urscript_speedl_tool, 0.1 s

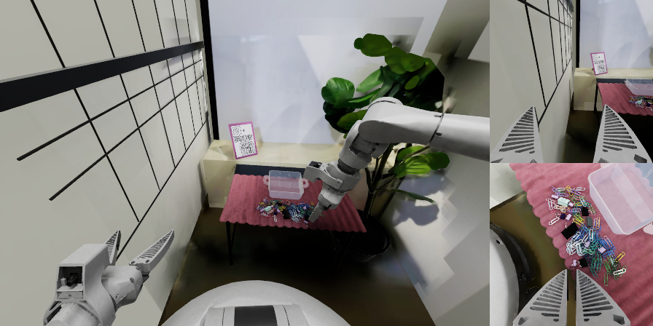R 236 554 461, -16 98 11, 58 0 81, 13. L -247 420 296, -3 33 95, 100 2 2, 119. Base. Camera 609, 0 57 82, 100 1 0

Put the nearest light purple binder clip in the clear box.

speedl(in_tool([0.030, 0.033, -0.019, -0.07, 0.07, -0.01]), a=5) # right
rq_move(226) # right
speedl(in_tool([0.000, 0.000, 0.000, 0.00, 0.00, 0.00]), a=5) # left
rq_move(3) # left
set_base([0.000, 0.000, 0.00])
